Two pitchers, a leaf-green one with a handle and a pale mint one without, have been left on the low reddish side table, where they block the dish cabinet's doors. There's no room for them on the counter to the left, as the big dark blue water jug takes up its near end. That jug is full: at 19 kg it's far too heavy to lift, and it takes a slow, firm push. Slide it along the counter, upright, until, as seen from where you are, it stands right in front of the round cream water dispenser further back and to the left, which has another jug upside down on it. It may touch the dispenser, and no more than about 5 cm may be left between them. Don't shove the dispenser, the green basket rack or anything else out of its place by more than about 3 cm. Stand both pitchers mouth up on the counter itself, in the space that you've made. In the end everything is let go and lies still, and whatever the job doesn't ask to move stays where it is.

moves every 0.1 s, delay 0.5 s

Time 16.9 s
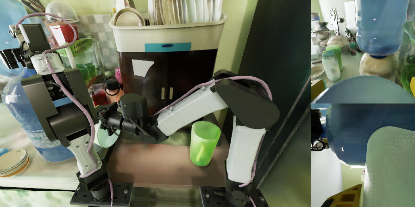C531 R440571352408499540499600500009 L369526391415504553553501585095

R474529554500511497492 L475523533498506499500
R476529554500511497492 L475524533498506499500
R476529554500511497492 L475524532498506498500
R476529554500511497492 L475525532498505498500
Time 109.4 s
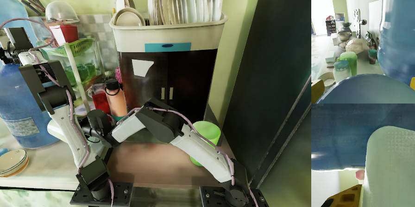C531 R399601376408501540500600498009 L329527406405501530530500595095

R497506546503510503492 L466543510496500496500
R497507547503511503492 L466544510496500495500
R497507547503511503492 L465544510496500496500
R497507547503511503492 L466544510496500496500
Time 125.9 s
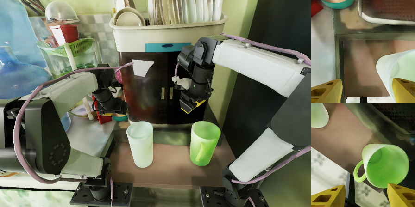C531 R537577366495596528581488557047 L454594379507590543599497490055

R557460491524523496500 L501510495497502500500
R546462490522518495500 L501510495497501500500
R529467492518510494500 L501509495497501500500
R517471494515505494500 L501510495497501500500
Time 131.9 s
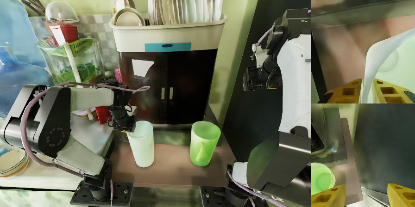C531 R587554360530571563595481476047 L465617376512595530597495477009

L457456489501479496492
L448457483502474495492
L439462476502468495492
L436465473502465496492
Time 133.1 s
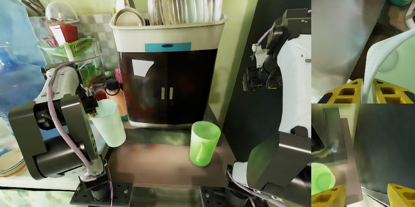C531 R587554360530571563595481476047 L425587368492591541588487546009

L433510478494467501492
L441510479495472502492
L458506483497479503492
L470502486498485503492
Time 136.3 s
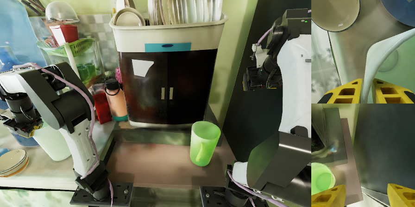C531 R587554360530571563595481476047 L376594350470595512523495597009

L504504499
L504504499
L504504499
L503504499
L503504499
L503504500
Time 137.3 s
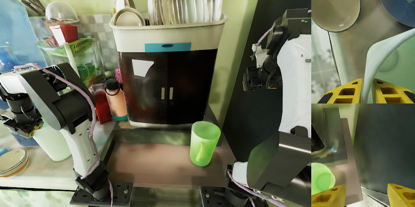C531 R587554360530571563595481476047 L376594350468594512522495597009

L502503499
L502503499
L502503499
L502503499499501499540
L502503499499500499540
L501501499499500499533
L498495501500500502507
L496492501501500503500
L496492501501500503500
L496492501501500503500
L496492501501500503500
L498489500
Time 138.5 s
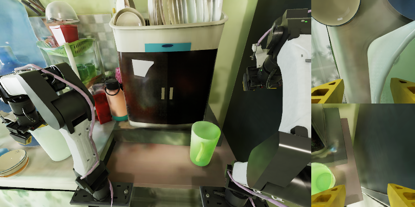C531 R587554360530571563595481476047 L378597350472596510523496597052

L501487498500500501500
L506479498499501500500
L510472497499502499500
L521464502499508500500
L532461507499514500500
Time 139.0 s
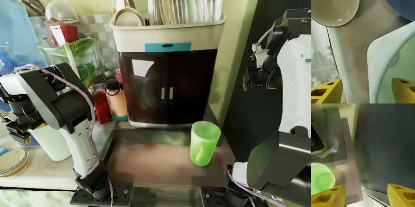C531 R587554360530571563595481476047 L377596350471595511523496597054

L549463513499523500500
L560466516499530501500
L572475515499537501500
L578481513499542501500
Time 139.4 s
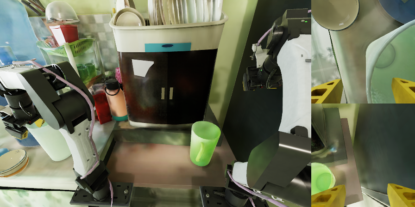C531 R587554360530571563595481476047 L377589351470595512524495597054

L577487509499544502500
L574493507499545502500
L567502509498545501500
L561508513497545501500
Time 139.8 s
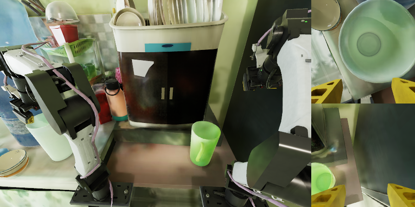C531 R587554360530571563595481476047 L390576356469593519546497589054

L557514521496545500500
L556516527496545500500
L558519529496545500500
L559520530497545501500
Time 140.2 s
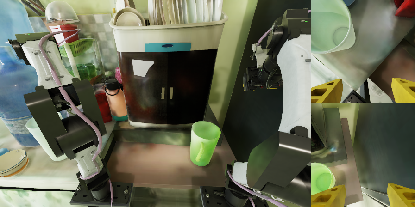C531 R587554360530571563595481476047 L414568361476591535581499559054

L563520527498544501500
L566519523499544500500
L569519515500544500500
L572520509500544500500
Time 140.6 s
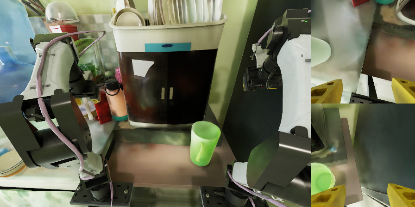C531 R587554360530571563595481476047 L433570368493592540599501513054

L573521501500545500500
L573521496500545500500
L572521495500545500500
L571520494500546501500
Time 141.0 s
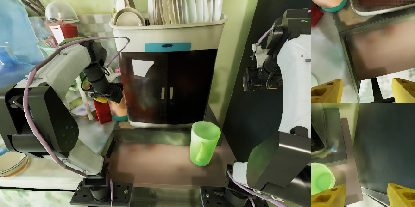C531 R587554360530571563595481476047 L454575376511593535594502465054

L570521498500546501500
L570518501501547500500
L571517503503547498500
L572519501503548497500
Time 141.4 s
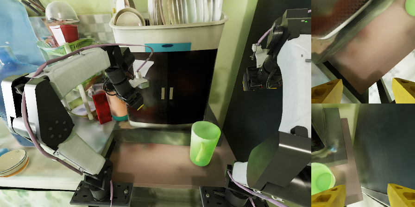C531 R587554360530571563595481476047 L478580375524594525566503425054

L572524494502548497500
L572528489502549497500
L570532482501548496500
L568535477500546496500
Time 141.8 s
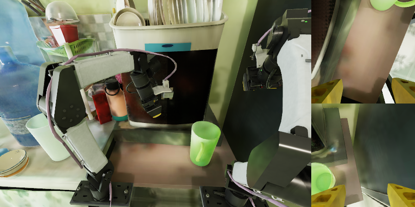C531 R587554360530571563595481476047 L500588374528596509524502403054

L557533476499540496500
L548530476498534496500
L533522481498525496500
L524516485498518496500
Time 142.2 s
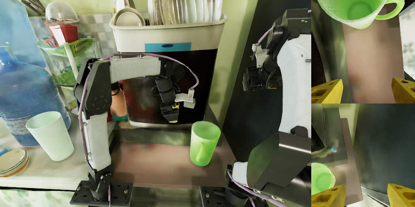C531 R587554360530571563595481476047 L522596373529596497476504403054

L513510490497511497500
L508506494497506498500
L505505496496504499500
L504506496496503499500
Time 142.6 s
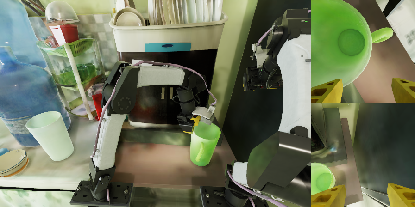C531 R587554360530571563595481476047 L540606365526596486441504420054

L502507495496502500500
L501508494495502500500
L501507495496501500500
L500506496497501500500
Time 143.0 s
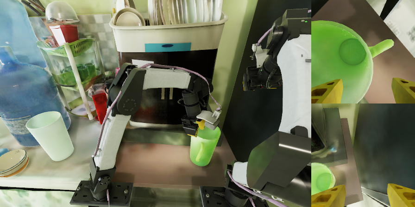C531 R587554360530571563595481476047 L544608363526595484433506426054

L499503498
L499502499
L498503499
L498503500
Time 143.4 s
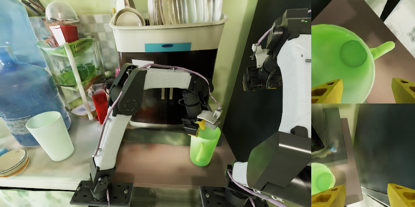C531 R587554360530571563595481476047 L545608363527595482431506427054

L498502500
hold
hold
hold
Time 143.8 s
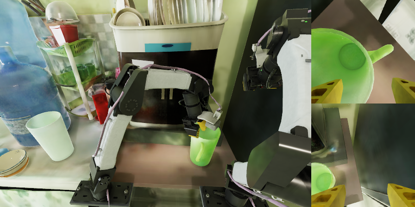C531 R587554360530571563595481476047 L546609362527594480431505428054

L495499501501507501500
L491500502501515501500
L491505506501520500500
L493509509501522499500
L497518505500516499500
L500525499500511499500
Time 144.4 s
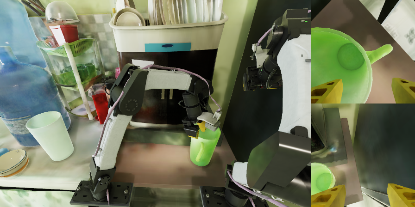C531 R587554360530571563595481476047 L545610362527594480430504428054

L501524495499506499500
L501522494499504500500
L503512496
L503505497
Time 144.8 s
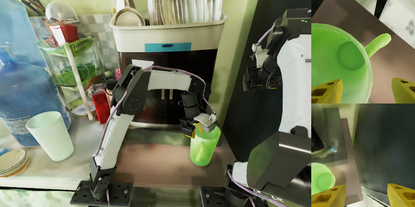C531 R587554360530571563595481476047 L543613364523594477420505441054

L502501498
L501501498
L501500497
L501500497
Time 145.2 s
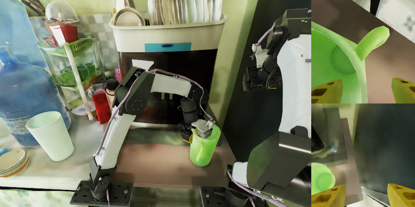C531 R587554360530571563595481476047 L542620364521594475416504446054

L500500497
L500501498
L500501498
hold
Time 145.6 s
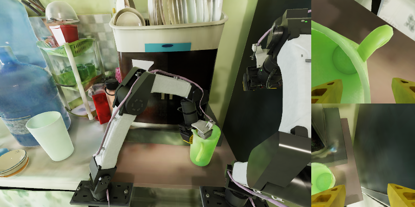C531 R587554360530571563595481476047 L543621364522594475416505446054

hold
L499501499499500501460
L499500499499500501460
L499500500500499501466
L499499500500499501486
L499499501500499500493
L499499501500499500492
L499499501500499500492
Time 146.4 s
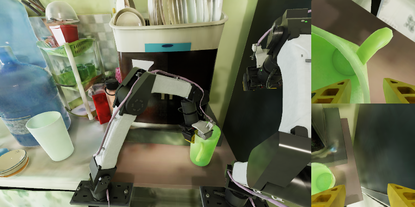C531 R587554360530571563595481476047 L543621364522594474416505447025

hold
hold
hold
hold
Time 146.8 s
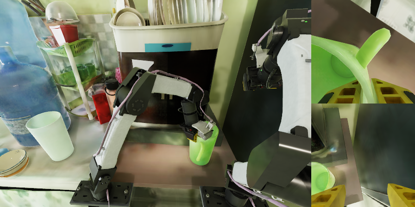C531 R587554360530571563595481476047 L543621363522594474416505447009

L499495499500500501492
L498492498
L495482498499498502492
L494473500499497502492
L485460502499491501492
L479450504500486500492
L461444502499478500492
L447440500498471501492
L432447491496465502492
L426457484494462504492
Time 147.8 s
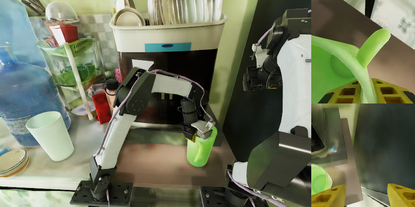C531 R587554360530571563595481476047 L541619362518594471417499445009

L425469484495461503492
L429474488496462501492
L432478500502464498492
L434479509506466496492
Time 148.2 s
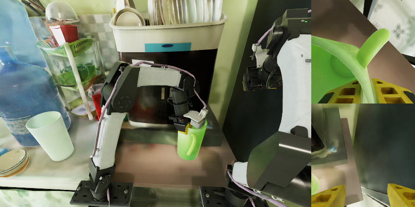C531 R587554360530571563595481476047 L528606362520594473431494428009

L433479517512468496492
L430479523517469497492
L427480521520469500492
L424482518522470503492
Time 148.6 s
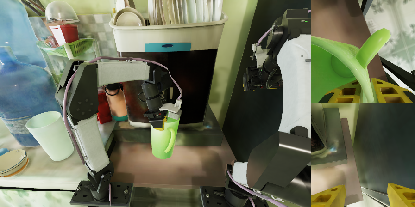C531 R587554360530571563595481476047 L502597358525594477466487407009

L427485518519470506492
L430487522516470507492
L434492533510470505492
L434494542507469504492
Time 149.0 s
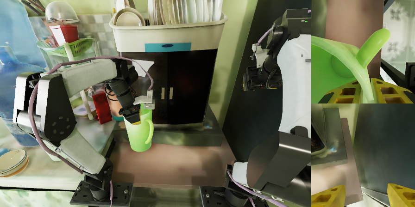C531 R587554360530571563595481476047 L478591363534594498506496400009

L433498553505471502492
L432499560505471502492
L437500554505475502492
L443501545506478502492
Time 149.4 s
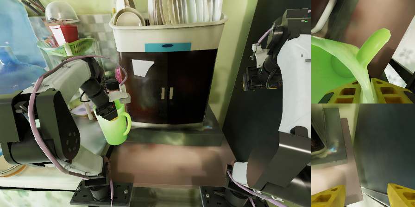C531 R587554360530571563595481476047 L454587366526594521545508411009

L456497532507485503492
L467494524507489504492
L479490519507495505492
L486489515508497505492
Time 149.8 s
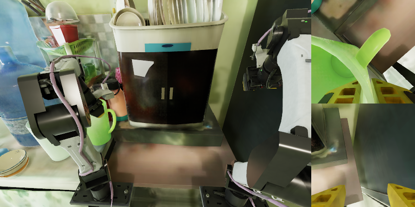C531 R587554360530571563595481476047 L434591377521595522571500430009

L488488513507498505492
L489489512507499505492
L489489512507499506492
L489489512507499506492
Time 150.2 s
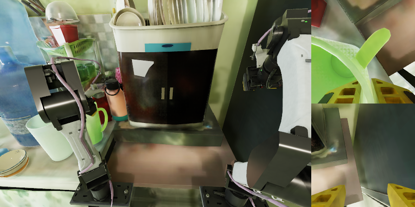C531 R587554360530571563595481476047 L423595384519595523582497443009

L490490511507499505492
L492492507505500504492
L495495504503500503492
L498497501
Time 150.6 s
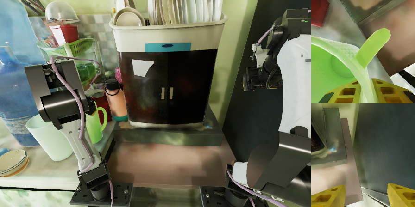C531 R587554360530571563595481476047 L422595385519595524583497444009

L500498500
L501498499
L501498499
L501498499
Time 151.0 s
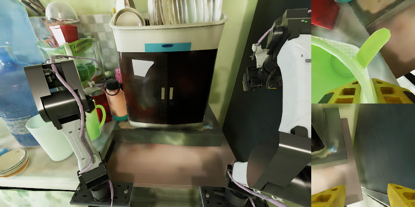C531 R587554360530571563595481476047 L420593387516595528583503445009

L502498499
hold
hold
hold
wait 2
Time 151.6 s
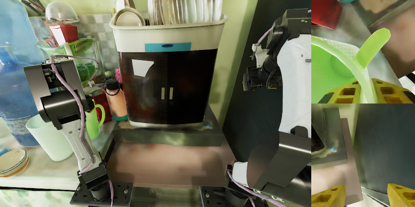C531 R587554360530571563595481476047 L419592387514595529583504445009

L500503501
L499505501501500500492
L499511502
L499516502
L501519500
L501518499499500499492
L501513500
L501509500
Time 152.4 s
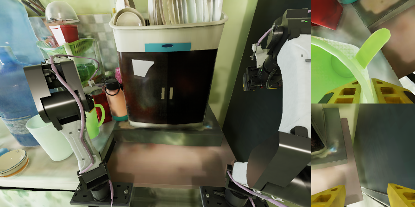C531 R587554360530571563595481476047 L419592388514594530583505445009

L501507500
L502506499
L502506499
L501505499
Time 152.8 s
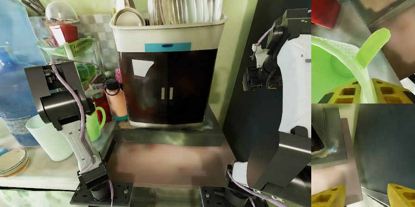C531 R587554360530571563595481476047 L419596387514595529583505445009

L501504499
L501503499
L501502500
L501501500500500499540
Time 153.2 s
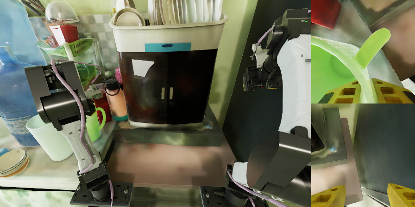C531 R587554360530571563595481476047 L419597388514594530583505445009

L500501500500500499540
L501501499499500499539
L502502498498500498513
L503502498498500498507
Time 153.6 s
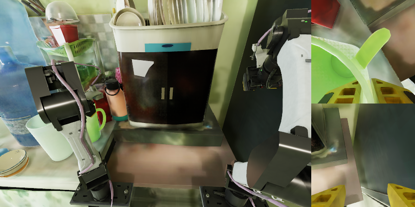C531 R587554360530571563595481476047 L419598387514594530583505445009

L502502498
L502502498
L502502498
L502498497
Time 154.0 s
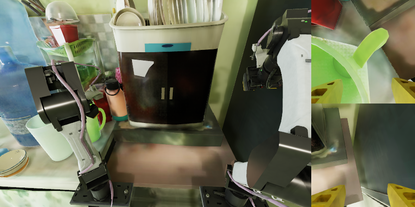C531 R587554360530571563595481476047 L419598388513594531583507445056

L502495495498500498500
L500484495
L499474495
L498462493502500502500
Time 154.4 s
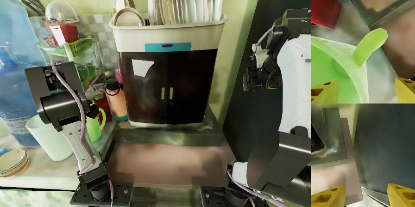C531 R587554360530571563595481476047 L419598388514594531583506445060

L499457490504501503500
L501458487505501504500
L502458486507500505500
L503466487507500504500
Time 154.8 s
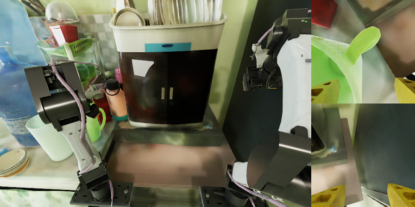C531 R587554360530571563595481476047 L420596386515594529583504445060

L503475490506500504500
L501486494503501503500
L500492497
L499495499
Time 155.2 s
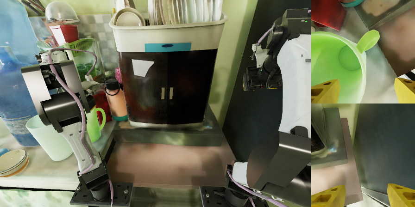C531 R587554360530571563595481476047 L419583385512593534583509445060

L498495500
L498496500
L498495501
L498496501
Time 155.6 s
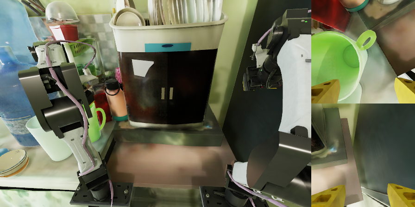C531 R587554360530571563595481476047 L420576382510592538583514446060

L498497500
L498498500
hold
hold
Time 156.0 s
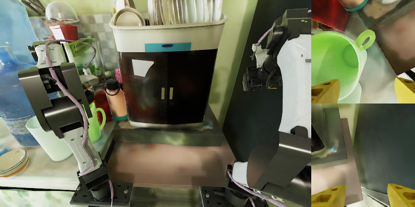C531 R587554360530571563595481476047 L421576382510592538583514446060

hold
hold
hold
hold
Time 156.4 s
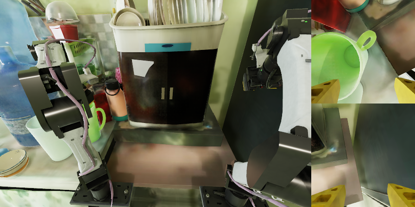C531 R587554360530571563595481476047 L420575382509592539582515445060

hold
hold
hold
hold
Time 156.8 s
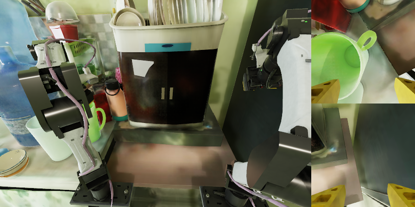C531 R587554360530571563595481476047 L420575382509592539582515445060

hold
hold
hold
hold
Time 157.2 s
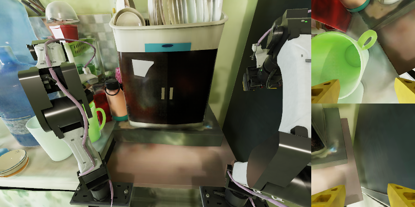C531 R587554360530571563595481476047 L420575382509592539582515445060

hold
hold
hold
hold
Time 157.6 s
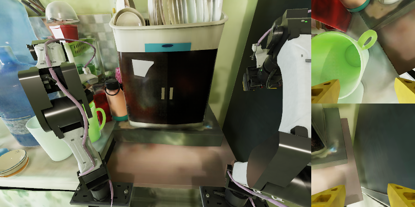C531 R587554360530571563595481476047 L420575382509592539582515445060

done
